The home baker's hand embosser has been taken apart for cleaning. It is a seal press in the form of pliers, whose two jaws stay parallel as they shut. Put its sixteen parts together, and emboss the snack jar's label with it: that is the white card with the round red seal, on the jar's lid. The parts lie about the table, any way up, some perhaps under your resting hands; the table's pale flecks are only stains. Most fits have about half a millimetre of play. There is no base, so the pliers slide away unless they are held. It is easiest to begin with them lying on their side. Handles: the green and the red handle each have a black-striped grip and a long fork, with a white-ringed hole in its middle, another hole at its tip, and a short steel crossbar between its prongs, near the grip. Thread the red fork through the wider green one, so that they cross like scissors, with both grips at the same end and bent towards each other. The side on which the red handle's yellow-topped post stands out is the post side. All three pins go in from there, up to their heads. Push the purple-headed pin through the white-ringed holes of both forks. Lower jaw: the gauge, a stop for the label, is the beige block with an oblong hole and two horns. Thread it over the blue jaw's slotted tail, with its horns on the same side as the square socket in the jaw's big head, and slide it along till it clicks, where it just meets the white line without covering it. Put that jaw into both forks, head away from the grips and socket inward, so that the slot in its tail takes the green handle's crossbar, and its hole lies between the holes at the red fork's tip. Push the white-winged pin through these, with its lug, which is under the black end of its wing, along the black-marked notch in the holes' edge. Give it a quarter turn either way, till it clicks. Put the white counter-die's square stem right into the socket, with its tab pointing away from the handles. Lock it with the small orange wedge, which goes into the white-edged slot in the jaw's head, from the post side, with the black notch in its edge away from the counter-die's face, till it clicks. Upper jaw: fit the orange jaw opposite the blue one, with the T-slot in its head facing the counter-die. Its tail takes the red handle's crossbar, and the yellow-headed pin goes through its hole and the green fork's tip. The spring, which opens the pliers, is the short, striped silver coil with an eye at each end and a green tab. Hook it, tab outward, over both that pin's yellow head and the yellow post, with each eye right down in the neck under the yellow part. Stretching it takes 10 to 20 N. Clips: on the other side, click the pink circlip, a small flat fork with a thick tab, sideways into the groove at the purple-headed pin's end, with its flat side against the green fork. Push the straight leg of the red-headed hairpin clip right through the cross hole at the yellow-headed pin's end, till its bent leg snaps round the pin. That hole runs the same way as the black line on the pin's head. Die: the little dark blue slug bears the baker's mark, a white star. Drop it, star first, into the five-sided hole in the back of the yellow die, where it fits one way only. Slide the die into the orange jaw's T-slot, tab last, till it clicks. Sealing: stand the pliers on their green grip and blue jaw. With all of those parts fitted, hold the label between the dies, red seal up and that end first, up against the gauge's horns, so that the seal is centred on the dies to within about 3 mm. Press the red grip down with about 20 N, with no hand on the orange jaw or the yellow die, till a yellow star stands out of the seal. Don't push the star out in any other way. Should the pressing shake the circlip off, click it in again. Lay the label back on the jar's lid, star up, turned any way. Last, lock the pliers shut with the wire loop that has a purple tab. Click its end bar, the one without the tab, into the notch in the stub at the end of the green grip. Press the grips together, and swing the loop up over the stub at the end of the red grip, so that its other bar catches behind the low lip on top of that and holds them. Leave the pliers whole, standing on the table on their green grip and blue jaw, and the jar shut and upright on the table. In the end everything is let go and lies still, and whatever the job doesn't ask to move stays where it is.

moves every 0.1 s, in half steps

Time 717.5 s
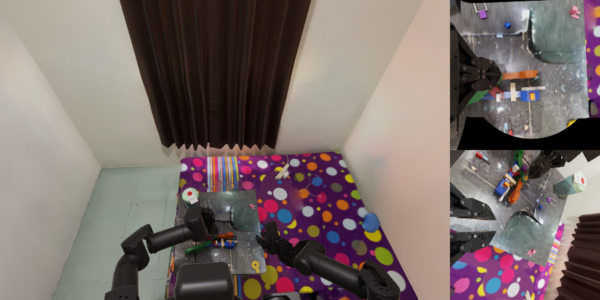C549 R552797361467576555586501551021e620696275 L494816369526597501502500400000e415747320

L497464492498502500500
L466446501499508492514
L435440510499512484514
L405462515498512480528
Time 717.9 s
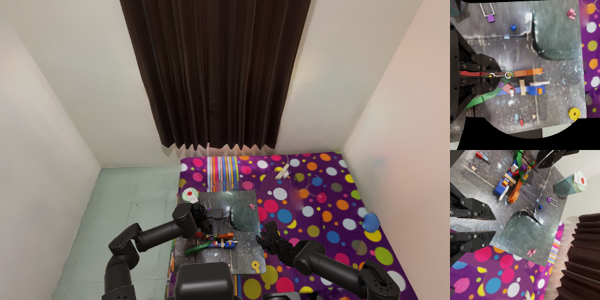C549 R552797361467576555586501551021e620696275 L485807369533594497495498400013e405743317

L403478513498514478521
L398514507496512478519
L403534511496512478511
L424552507497506486506
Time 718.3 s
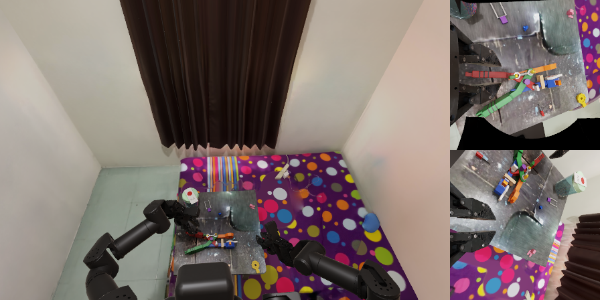C549 R552797361467576555586501551021e620696275 L466810371546588491484498401035e389743307

L446558507497502492500
L474544498497504492500
L478532502
L492512501
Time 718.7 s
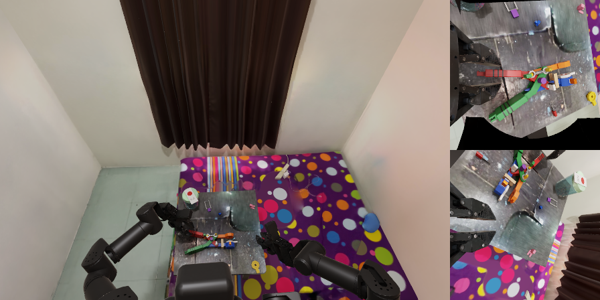C549 R552797361467576555586501551021e620696275 L460818371549586489482497402036e388745305

hold
hold
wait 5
L514522501500504500500
L530546499502508502500
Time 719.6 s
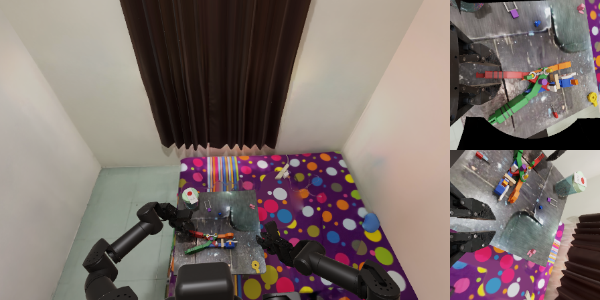C549 R552797361467576555586501551021e620696275 L461819372550586489482498402036e388745305

L531550493
L525540490
L514526495
L512518495
